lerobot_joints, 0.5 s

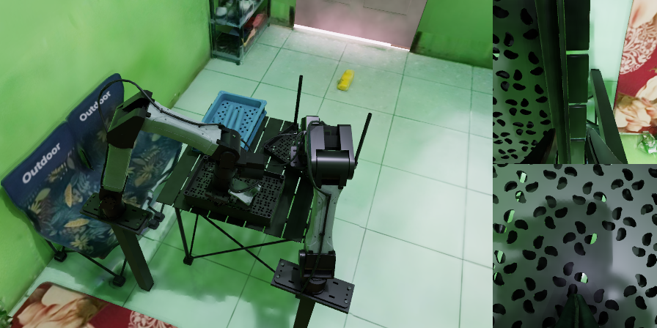R joints 20 109 59 -9 0 0, 406 -163 23, 48 17 -86, 34 -94 0, 0. L joints -70 110 82 -71 -3 17, 118 15 79, -1 16 -99, -100 -5 0, 19. Camera -497 -318 1034, 61 25 -75, 37 -93 0
{"right_j1.pos": 19.7, "right_j2.pos": 109.5, "right_j3.pos": 59.1, "right_j4.pos": -9.4, "right_j5.pos": 0.0, "right_j6.pos": -0.1, "right_grip.pos": 0, "left_j1.pos": -69.7, "left_j2.pos": 109.9, "left_j3.pos": 82.0, "left_j4.pos": -70.7, "left_j5.pos": -2.9, "left_j6.pos": 17.4, "left_grip.pos": 20}

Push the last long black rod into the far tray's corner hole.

{"right_j1.pos": 19.6, "right_j2.pos": 109.6, "right_j3.pos": 58.7, "right_j4.pos": -10.7, "right_j5.pos": -0.3, "right_j6.pos": -0.1, "right_grip.pos": 0, "left_j1.pos": -69.8, "left_j2.pos": 111.7, "left_j3.pos": 81.1, "left_j4.pos": -67.8, "left_j5.pos": -2.8, "left_j6.pos": 16.8, "left_grip.pos": 3}
